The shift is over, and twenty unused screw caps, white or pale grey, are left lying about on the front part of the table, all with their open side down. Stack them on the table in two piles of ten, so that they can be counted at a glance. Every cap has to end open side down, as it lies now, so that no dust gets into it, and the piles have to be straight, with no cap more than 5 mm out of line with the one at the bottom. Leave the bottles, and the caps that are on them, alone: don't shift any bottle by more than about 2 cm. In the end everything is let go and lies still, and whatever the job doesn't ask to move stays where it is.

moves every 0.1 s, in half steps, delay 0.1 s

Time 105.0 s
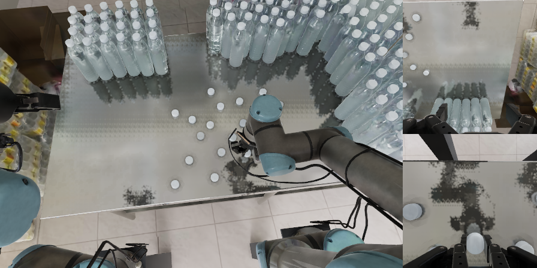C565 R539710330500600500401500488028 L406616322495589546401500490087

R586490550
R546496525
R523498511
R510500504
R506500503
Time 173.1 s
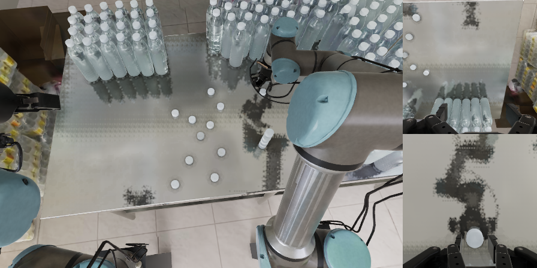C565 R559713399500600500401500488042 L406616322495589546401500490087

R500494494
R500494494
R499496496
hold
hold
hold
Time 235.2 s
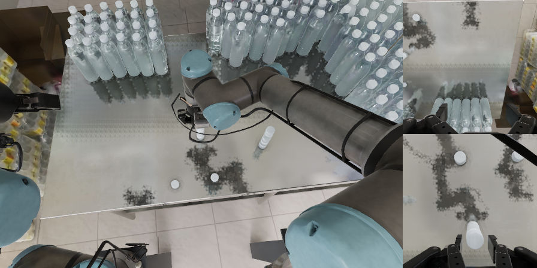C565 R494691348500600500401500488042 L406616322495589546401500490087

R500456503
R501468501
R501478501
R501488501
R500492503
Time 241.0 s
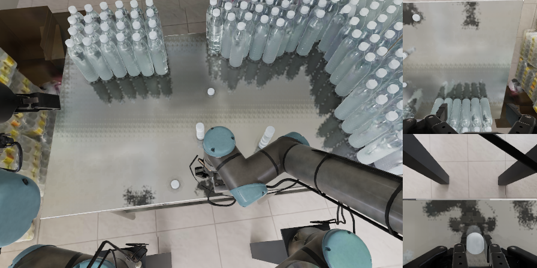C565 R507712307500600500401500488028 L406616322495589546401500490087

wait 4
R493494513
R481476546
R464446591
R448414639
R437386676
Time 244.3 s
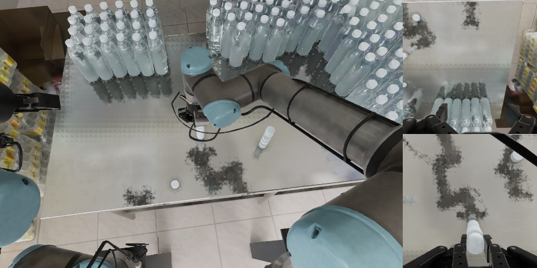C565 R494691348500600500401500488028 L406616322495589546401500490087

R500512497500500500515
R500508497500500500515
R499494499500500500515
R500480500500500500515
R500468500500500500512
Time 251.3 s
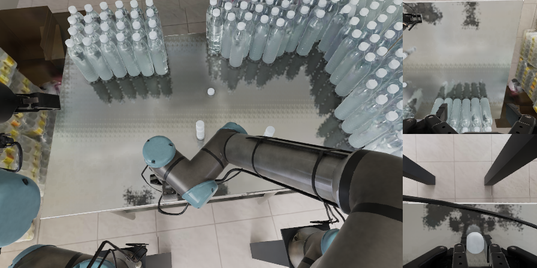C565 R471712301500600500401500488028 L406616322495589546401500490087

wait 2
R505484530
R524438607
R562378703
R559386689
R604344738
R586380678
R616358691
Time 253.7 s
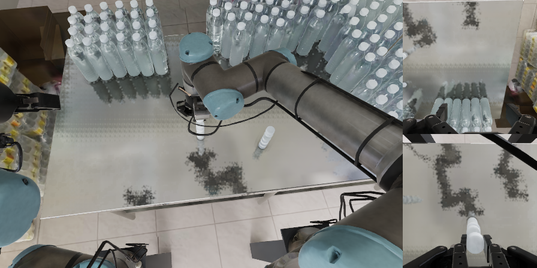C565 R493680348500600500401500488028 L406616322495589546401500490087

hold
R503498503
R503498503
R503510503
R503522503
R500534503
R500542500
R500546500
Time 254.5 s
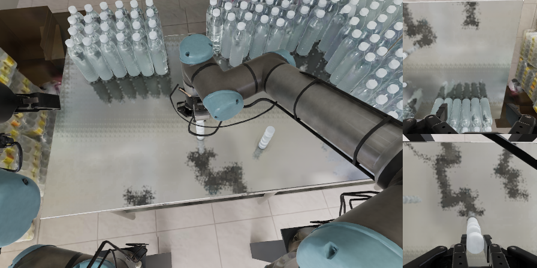C565 R494682348500600500401500488028 L406616322495589546401500490087

R500540500
R500536500
R500532500
R500526500
R500522500
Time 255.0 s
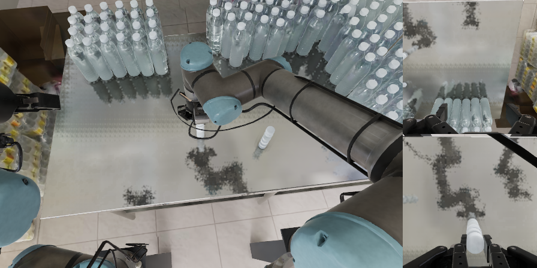C565 R493687348500600500401500488028 L406616322495589546401500490087

R501516499500500500515
R501510499500500500515
R501494499500500500515
R501480499500500500515
R501468499500500500512
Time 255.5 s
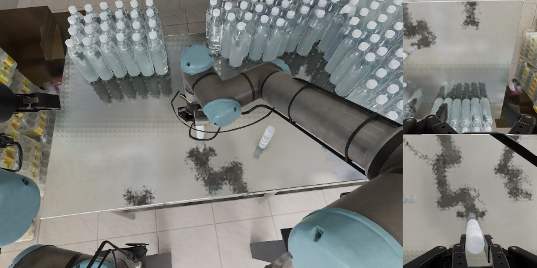C565 R494689348500600500401500488036 L406616322495589546401500490087

R500456500
R500452500
R500454500
R500466500
R500476500
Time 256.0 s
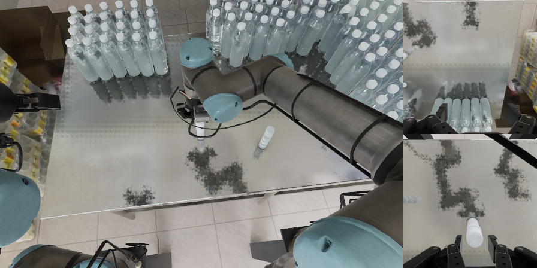C565 R494683348500600500401500488042 L406616322495589546401500490087

R500486500
R500492500
R500496500
hold
hold
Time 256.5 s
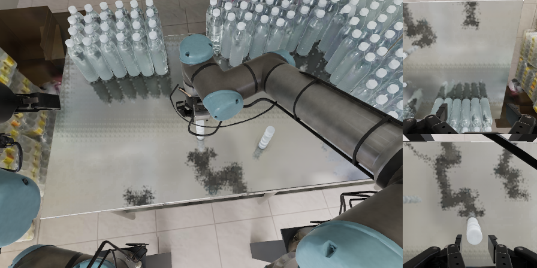C565 R494681348500600500401500488042 L406616322495589546401500490087

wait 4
R499510524
R504538585
R514580670
R533628747
R533614713
R551644737
R543612671
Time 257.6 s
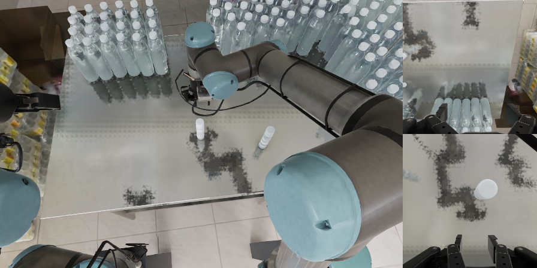C565 R496692372500600500401500488042 L406616322495589546401500490087

R555626673
R551612645
R540586606
R528558569
R515534537
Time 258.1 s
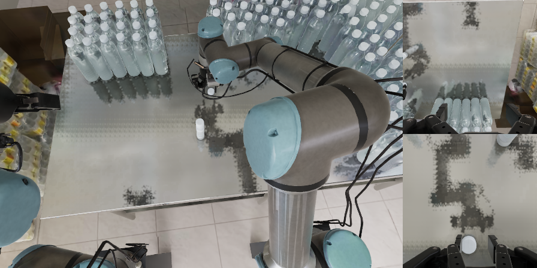C565 R503709396500600500401500488042 L406616322495589546401500490087

R507518518
R503510508
R501506504
hold
hold
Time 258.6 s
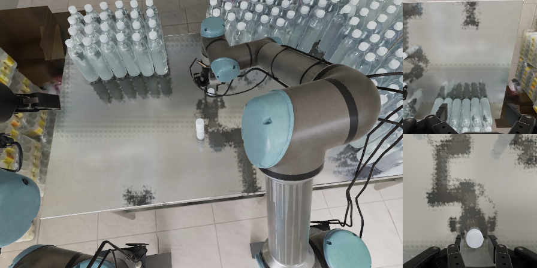C565 R505712400500600500401500488042 L406616322495589546401500490087

R499498496
R499498496
R499498496
R499498496
R499496499
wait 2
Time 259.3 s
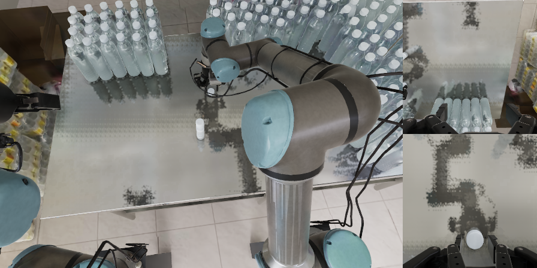C565 R505712400500600500401500488042 L406616322495589546401500490087

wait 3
R500508500
R501516501
R501522501
R500522500
R501524499
R501524499
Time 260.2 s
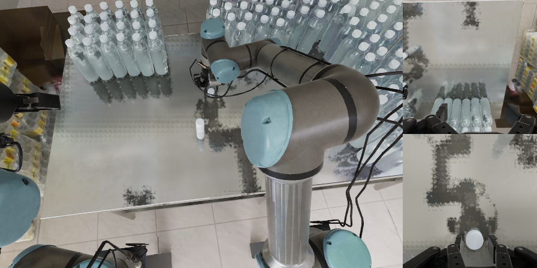C565 R504713400500600500401500488042 L406616322495589546401500490087

R501520499
R500518500500500500494
R500516500499500499494
R500514500499500499473
R501512499499500499473
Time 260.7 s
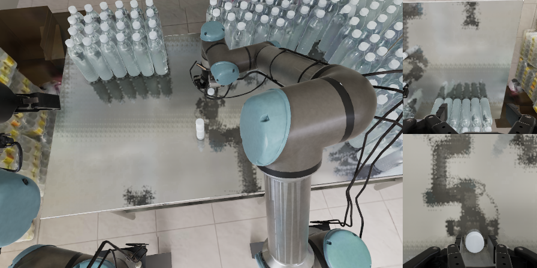C565 R504716400500600500401500488041 L406616322495589546401500490087

R500496500500500500476
R501482499500500500479
R500470500500500500487
R501466501500500500487
R501474501500500500487
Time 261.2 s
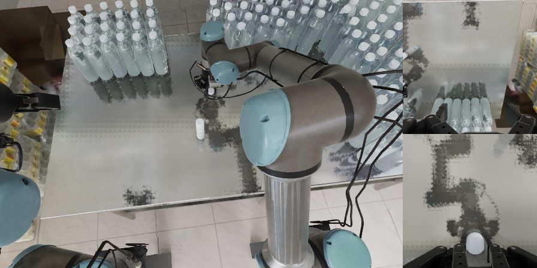C565 R504715400500600500401500488028 L406616322495589546401500490087

R501482501
R500490500
R501494501
hold
hold
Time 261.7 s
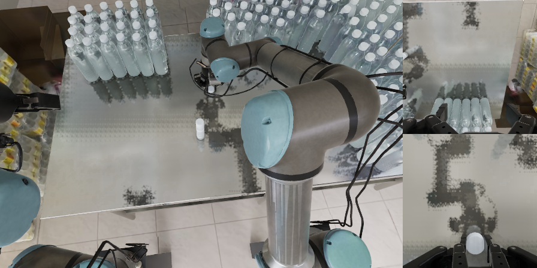C565 R504712400500600500401500488028 L406616322495589546401500490087

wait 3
R491482480
R469436425
R446380347
R430334265
R442358293
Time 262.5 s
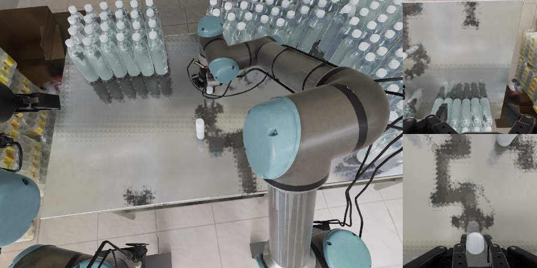C565 R502705392500600500401500488028 L406616322495589546401500490087

R450354256
R469400319
R476404307
R485424335
R491446377
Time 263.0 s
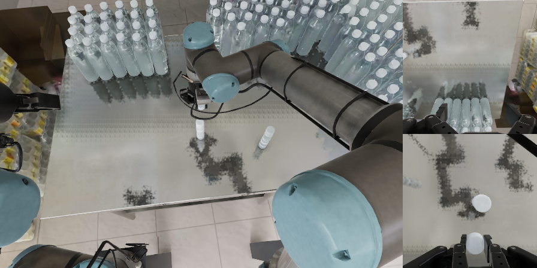C565 R494685361500600500401500488028 L406616322495589546401500490087

R496468418
R498484453
R498494476
R498498487
R498500493
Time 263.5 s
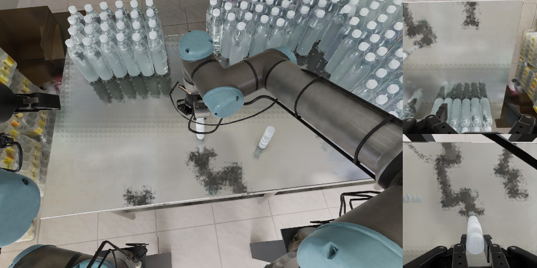C565 R494679349500600500401500488028 L406616322495589546401500490087

R499502496
hold
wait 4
R501512501
R501520501
R501528501
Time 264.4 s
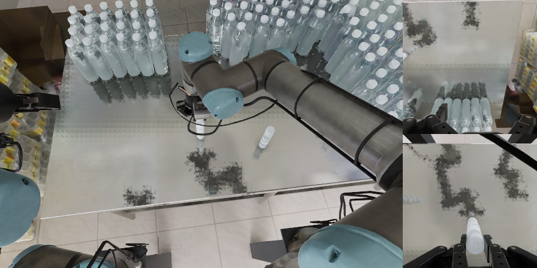C565 R494679348500600500401500488028 L406616322495589546401500490087

R501532501
R500526500
R500526500
R500524500
R500518500
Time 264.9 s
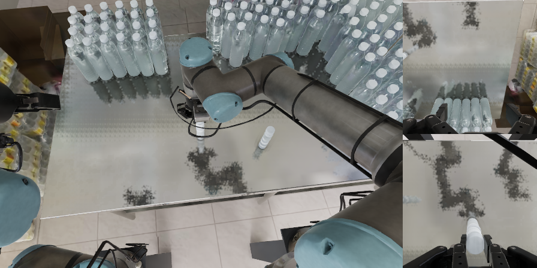C565 R494684348500600500401500488028 L406616322495589546401500490087

R501514501
R501512501
R501508501500500500514
R500506500500500500514
R500492500500500500540
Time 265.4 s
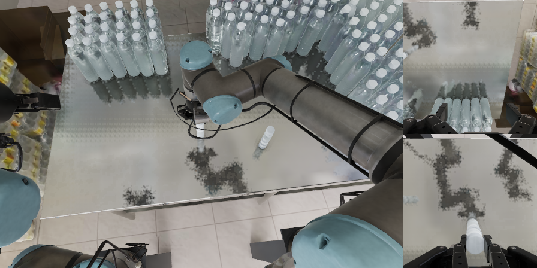C565 R493686348500600500401500488028 L406616322495589546401500490087

R500478500500500500540
R500466500500500500540
R501454501500500500540
R501462501500500500536
R501472501500500500521
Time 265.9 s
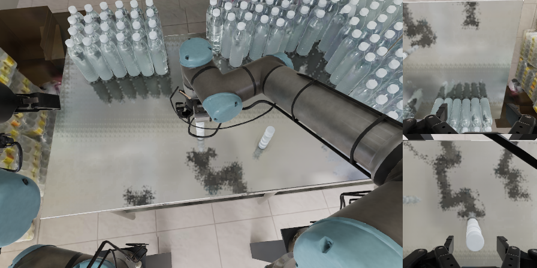C565 R494683348500600499401500488068 L406616322495589546401500490087

R501482501500500500519
R501490501501500501511
R501494501
hold
hold
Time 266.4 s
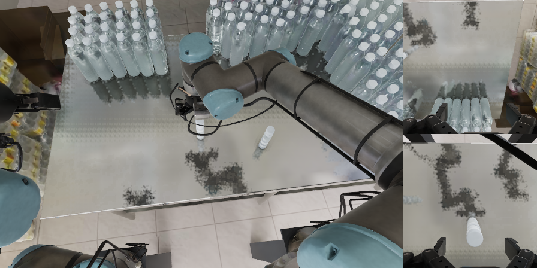C565 R494680348500600500401500488088 L406616322495589546401500490087

hold
R499504499
R499504499
hold
hold
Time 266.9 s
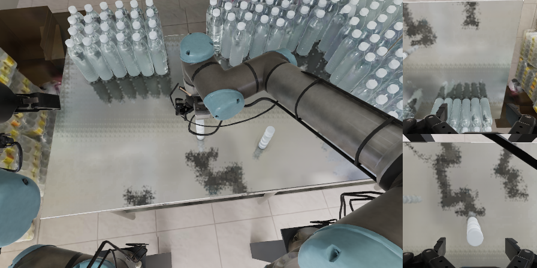C565 R494680348499600500401499488088 L406616322495589546401500490087

hold
R507496504
R530478515501502501500
R566452533503502506500
R610420551506502511500
R655388562510502515500
R697364564514500520500
R665388549513500515500
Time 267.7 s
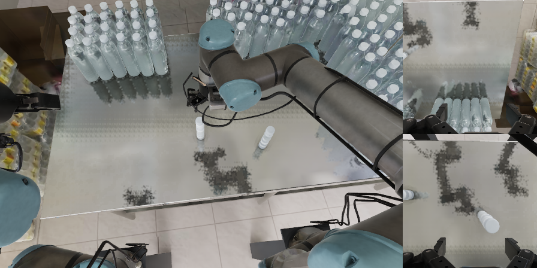C565 R505672354496600502401496489088 L406616322495589546401500490087

R687374540519500515500
R710364525523500514500
R670390515520500511500
R694376502524500510500
R706368483528500508500
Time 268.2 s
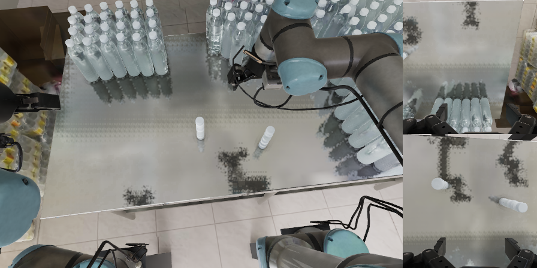C565 R533653360487599511401489489088 L406616322495589546401500490087

R723358463535500504500
R678386464528500502500
R672388450533500498500
R659394437532500492500
R655396427535500490500
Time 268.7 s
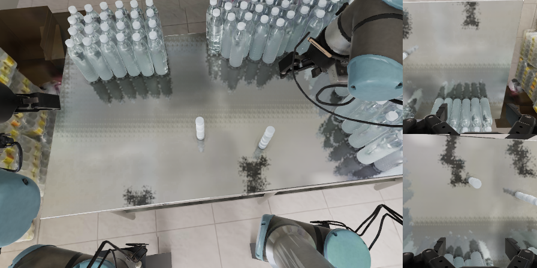C565 R562635356485595526402488487088 L406616322495589546401500490087

R642402420534502485500
R621416422531502485500
R594434432525502486500
R564452448518502487500
R539470466511500491500
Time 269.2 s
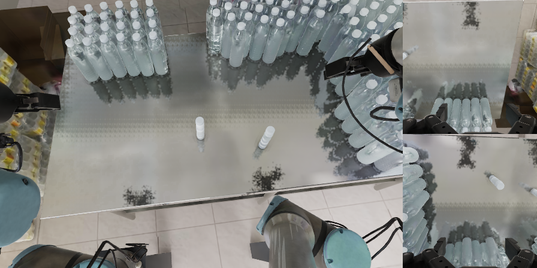C565 R582621345491590542401497486088 L406616322495589546401500490087

R522482480506500494500
R511490489
R506496494
R503496497
hold
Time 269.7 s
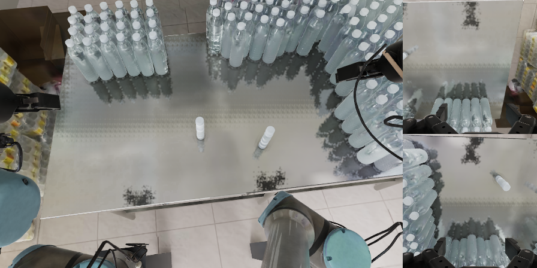C565 R586618342494589545401500486088 L406616322495589546401500490087

hold
hold
hold
hold
hold
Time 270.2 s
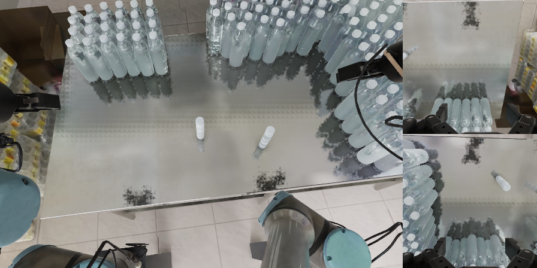C565 R586618342494589545401500486088 L406616322495589546401500490087

hold
hold
hold
hold
hold
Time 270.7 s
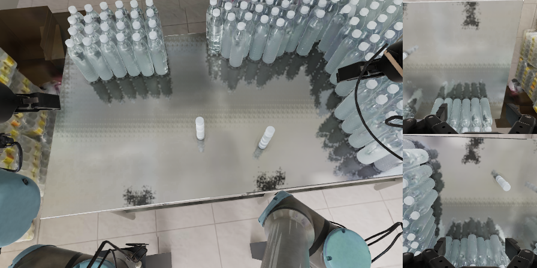C565 R586618342494589545401500486088 L406616322495589546401500490087

hold
hold
hold
hold
hold
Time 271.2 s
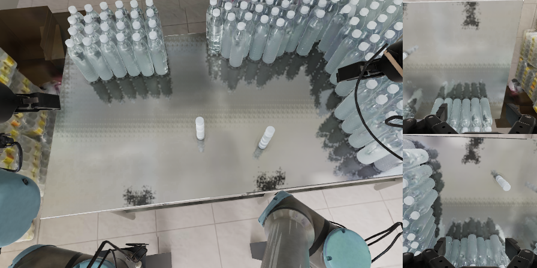C565 R586618342494589545401500486088 L406616322495589546401500490087

done
